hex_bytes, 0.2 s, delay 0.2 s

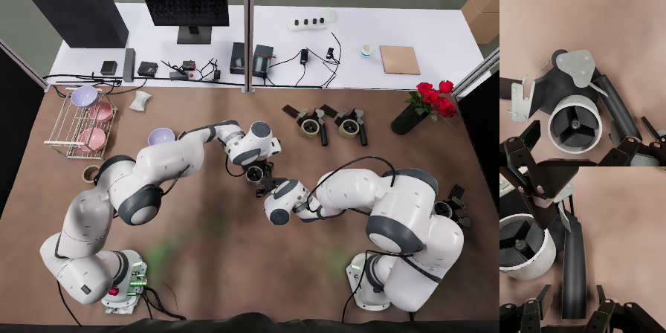R 112 1159 359, -1 83 56, 100 0 1, 60. L 50 1094 443, 1 100 -2, 88 -2 -47, 88. Camera 1182, 1 92 38, 100 -1 0

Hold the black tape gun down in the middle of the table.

800800800800800800FEE800800800800800800000
